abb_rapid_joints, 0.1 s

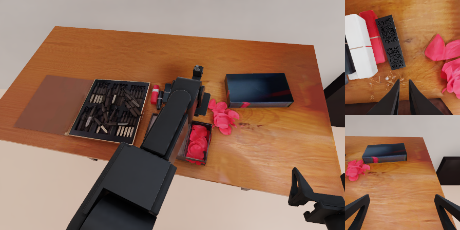R joints 5 4 -2 -106 -5 1 32, 440 -222 113, 93 2 -36, 1 -100 -1, 99. L joints 49 6 -16 34 11 5 -66, 626 79 37, 27 -7 -96, -16 -99 3, 14. Camera 326 63 557, 45 13 -88, 15 -99 -7
T_ROB_R: MoveAbsJ [5.0,4.3,-1.7,-105.5,-5.1,0.9,31.9], vmax, fine, tool0;
T_ROB_R: g_MoveTo 99.4;
T_ROB_L: MoveAbsJ [49.0,6.2,-16.5,33.5,10.6,4.6,-66.1], vmax, fine, tool0;
T_ROB_L: g_MoveTo 13.6;

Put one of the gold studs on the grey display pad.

T_ROB_L: MoveAbsJ [49.0,6.2,-16.6,33.3,10.6,4.7,-66.2], vmax, fine, tool0;
T_ROB_L: g_MoveTo 14.7;
